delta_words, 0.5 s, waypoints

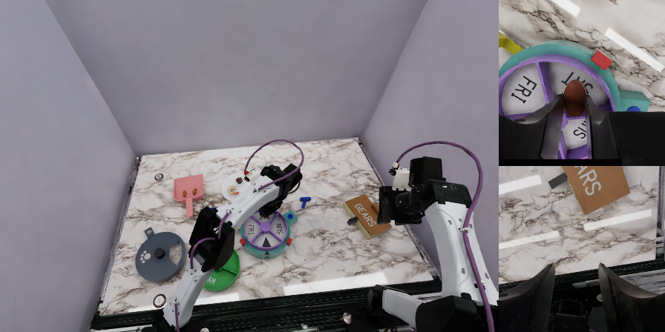R 413 674 358, 4 91 42, 100 -1 -8, 48. L 38 783 453, -30 89 35, 78 2 63, 22. Camera 882, -2 76 65, 100 2 0

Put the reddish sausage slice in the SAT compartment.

R right 0 open 1 L left 4 down 23 near 3 tipaway 2 ccw 3 tipleft 1 close 22
